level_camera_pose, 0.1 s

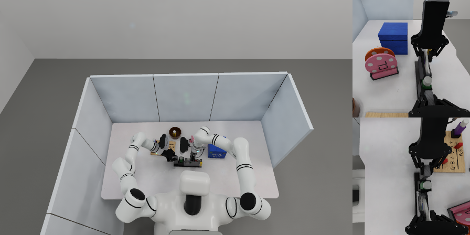R 78 1274 552, -14 99 1, 6 0 100, 17. L -28 1293 564, 65 75 -4, -5 0 -100, 16. Camera 1381, -1 82 57, 100 2 0
R519818388486599501506500600017 L493823391565575496495500400016

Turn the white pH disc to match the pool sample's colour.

R517819388496600500505500600018 L493823391565575496495500400000
